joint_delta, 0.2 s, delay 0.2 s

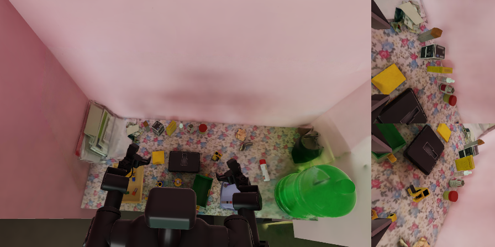R joints 27 -22 -7 -136 7 58 43, 346 -253 151, 57 38 -73, 55 -83 0, 107. L joints 17 18 0 -131 -4 60 -29, 410 222 152, 67 -32 -67, -45 -89 -1, 107. Camera 65 -43 1399, 40 2 -92, 6 -100 1

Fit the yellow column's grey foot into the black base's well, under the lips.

R512491505486501504507500 L498518429452502566528500
